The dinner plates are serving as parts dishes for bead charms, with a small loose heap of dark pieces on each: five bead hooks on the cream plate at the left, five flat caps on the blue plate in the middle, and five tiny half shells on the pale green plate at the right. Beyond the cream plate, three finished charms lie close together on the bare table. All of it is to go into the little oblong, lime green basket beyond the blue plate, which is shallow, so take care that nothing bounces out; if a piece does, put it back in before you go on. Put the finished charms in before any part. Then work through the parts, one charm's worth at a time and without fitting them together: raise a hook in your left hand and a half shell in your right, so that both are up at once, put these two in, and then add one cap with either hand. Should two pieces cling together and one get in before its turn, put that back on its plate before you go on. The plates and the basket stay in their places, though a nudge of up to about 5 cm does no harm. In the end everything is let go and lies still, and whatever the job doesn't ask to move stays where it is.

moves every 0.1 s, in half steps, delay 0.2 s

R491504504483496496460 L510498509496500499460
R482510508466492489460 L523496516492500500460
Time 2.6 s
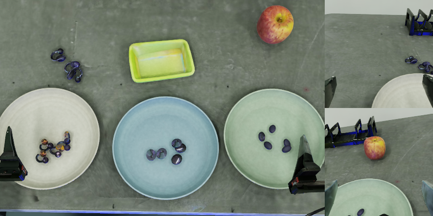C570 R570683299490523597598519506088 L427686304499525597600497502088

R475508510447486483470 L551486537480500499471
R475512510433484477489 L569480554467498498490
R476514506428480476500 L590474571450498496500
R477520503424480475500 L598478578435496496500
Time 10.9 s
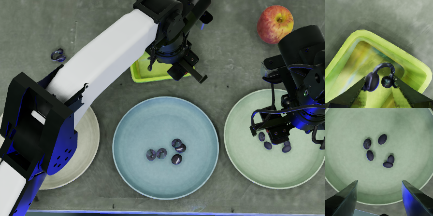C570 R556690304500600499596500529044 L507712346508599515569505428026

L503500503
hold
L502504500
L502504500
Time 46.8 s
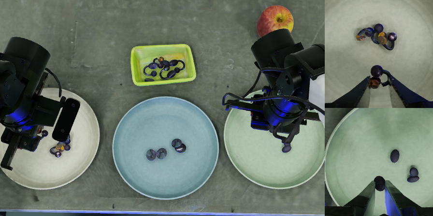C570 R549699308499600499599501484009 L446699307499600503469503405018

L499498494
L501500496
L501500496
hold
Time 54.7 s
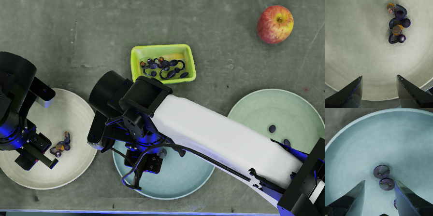C570 R497707299501600499527501596030 L442698298498600499579501439034

R497520503500498502493
R500514502500500500493
R502510499498500500482
R502508499498500500486
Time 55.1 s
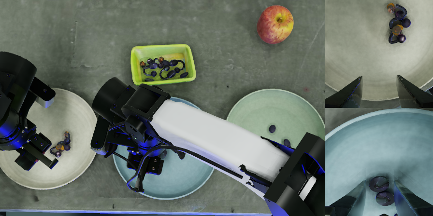C570 R497712300501600500524500597026 L442698298498600499579501439034

R502494499498500500492
R502480499498502500494
R502444499498502500494
R500416498498500500494
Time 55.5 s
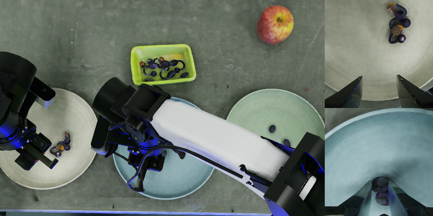C570 R497712300501600499524500597016 L442698298498600499579501439034

R500422498500500500504
R506446493
R506478493
R503490497
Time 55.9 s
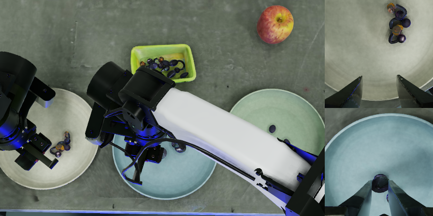C570 R496699300500600500524500597016 L442698298498600499579501439034

hold
hold
hold
hold
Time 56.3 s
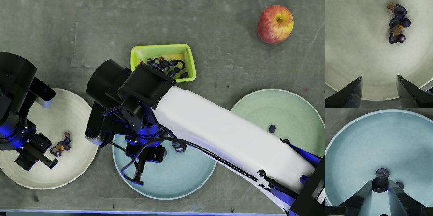C570 R497697300501600499524500597016 L442698298498600499579501439034

R505500514500506502500
R509502529501512502500
R519506564504538507500
R528512595505560512500
R532514613508578516500
R530512612509586521500
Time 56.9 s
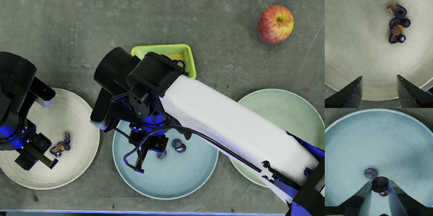C570 R500697307499600501537499593016 L442698298498600499579501439034

R529512616511588521500
R528514620511588521500
R525532601507564514500
R520546577504538509500
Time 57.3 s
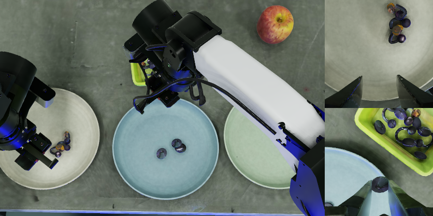C570 R508699332490599512583501556016 L442698298498600499579501439034

R507550539501516504500
R500544516501506502500
R495528505501502502514
R495518503501502502508
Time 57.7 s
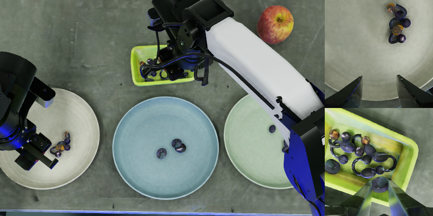C570 R511706341490598515591503542016 L442698298498600499579501439034

R498510501
R498508501
R498504501
R497502503
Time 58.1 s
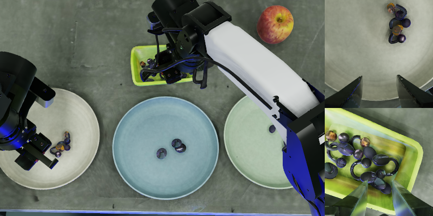C570 R511709341489598516591503541024 L442698298498600499579501439034

hold
R500490500
R500476500
R512460493498500500500
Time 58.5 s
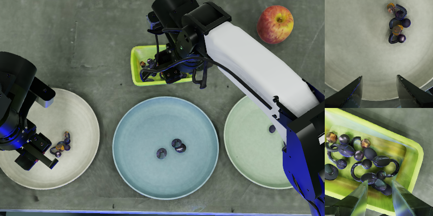C570 R510709341489598516591504541024 L442698298498600499579501439034

R522450485498502500500
R557462462495512497500
R586480445491520496500
R609494432485530492500
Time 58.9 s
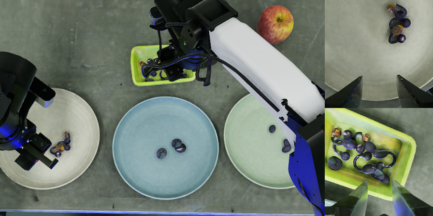C570 R513702339489598515591504540024 L442698298498600499579501439034

R616496432483536492500
R617498428483538492500 L511502505500502500500
R618500424482538491500 L524504510500504500500
R605500431485532492500 L548506522500510500500
